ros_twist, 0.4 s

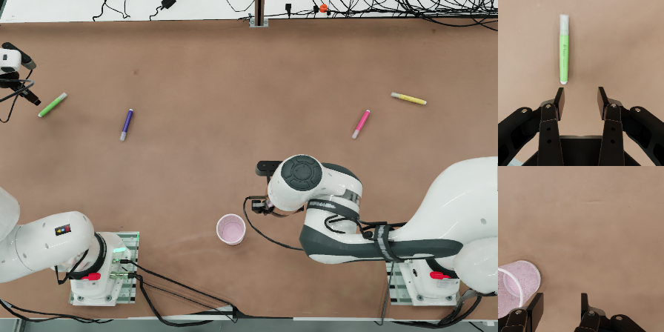R 107 -26 192, 0 9 -100, 0 -100 -9, 40. L 532 822 123, -2 1 -100, -58 -81 0, 45. Camera -48 31 1044, 33 1 -95, 0 -100 -1

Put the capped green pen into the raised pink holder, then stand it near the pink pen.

right_twist: {linear: {x: -0.061, y: 0.068, z: -0.031}, angular: {x: 0.00, y: 0.00, z: 0.00}}
right_gripper: {position: 0.040}
left_twist: {linear: {x: -0.003, y: 0.047, z: -0.035}, angular: {x: 0.01, y: -0.01, z: -0.07}}
left_gripper: {position: 0.045}
